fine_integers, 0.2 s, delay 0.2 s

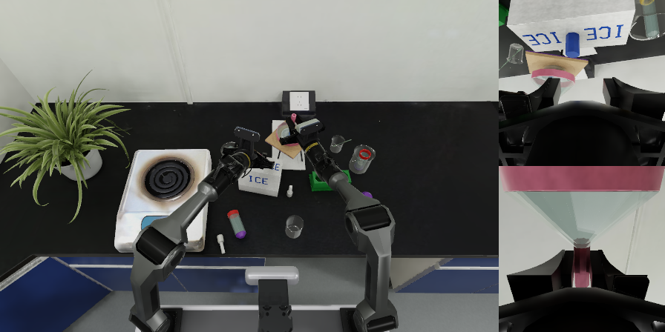R 608 -120 240, 92 40 4, -40 92 0, 16. L 475 14 225, 71 -30 -63, 39 92 0, 49. Camera -117 17 998, 57 1 -82, 0 -100 -2
60789,-12006,23954,-3092,15124,3281,1572,47451,1353,22482,4472,22221,-2157,4940

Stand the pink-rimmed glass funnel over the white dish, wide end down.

61068,-11725,21954,-3253,15543,3226,16,47451,1353,22482,4471,22222,-2158,5032
